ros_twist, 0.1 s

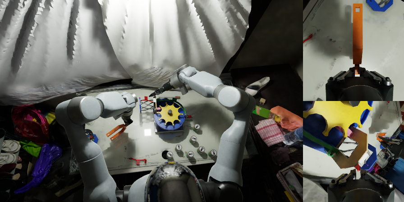R 586 11 206, -3 74 -67, -61 52 60, 11. L 436 184 104, -6 12 -99, 83 56 2, 12. Camera 14 46 1230, 46 -3 -89, -8 -100 0

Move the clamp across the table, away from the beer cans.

right_twist: {linear: {x: 0.000, y: 0.000, z: 0.000}, angular: {x: 0.00, y: 0.00, z: 0.00}}
right_gripper: {position: 0.011}
left_twist: {linear: {x: -0.037, y: 0.006, z: -0.038}, angular: {x: -0.01, y: 0.08, z: -0.71}}
left_gripper: {position: 0.000}
